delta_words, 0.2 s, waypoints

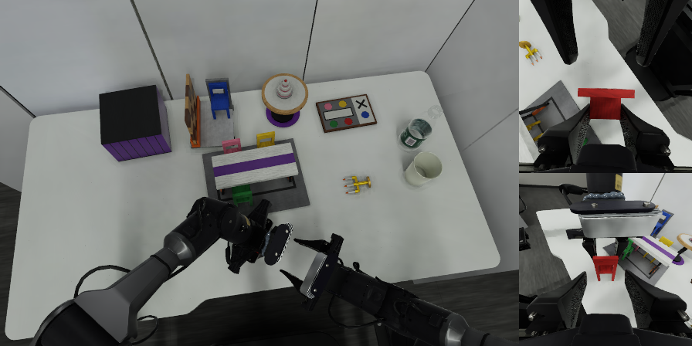R 70 718 94, -73 51 45, 45 -15 88, 62. L 8 766 133, 38 93 -4, -45 15 -88, 46. Camera 860, 0 93 37, 100 0 0

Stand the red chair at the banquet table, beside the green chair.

R left 14 down 8 away 8 tipaway 0 open 1 L right 0 tipaway 0 close 7
